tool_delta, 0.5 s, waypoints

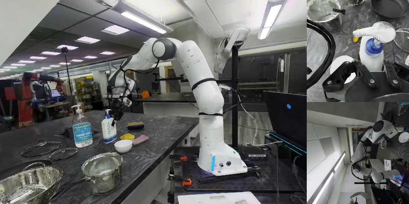R -305 266 942, -30 77 -57, -90 -1 45, 46. Camera 443, -1 15 99, 100 8 0

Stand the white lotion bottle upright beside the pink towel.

R401445400552500440460
